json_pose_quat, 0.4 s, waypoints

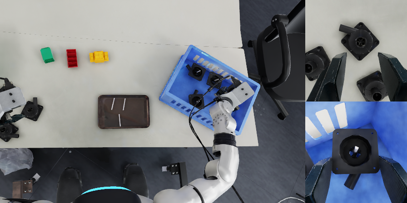R 323 -447 50, 43 -60 -68, -82 -57 -2, 53. L 287 250 69, 15 -39 -91, -92 -38 1, 39. Camera 141 3 860, 20 -19 -96, -6 -98 18
{"right": {"position": [0.323, -0.447, 0.050], "rotation": [0.178, 0.810, -0.427, 0.360], "gripper": 0.053}, "left": {"position": [0.287, 0.250, 0.069], "rotation": [0.124, 0.812, -0.543, 0.174], "gripper": 0.039}}

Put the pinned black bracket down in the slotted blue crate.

{"right": {"position": [0.319, -0.455, 0.042], "rotation": [0.191, 0.810, -0.422, 0.360], "gripper": 0.012}, "left": {"position": [0.287, 0.249, 0.069], "rotation": [0.126, 0.811, -0.543, 0.176], "gripper": 0.040}}
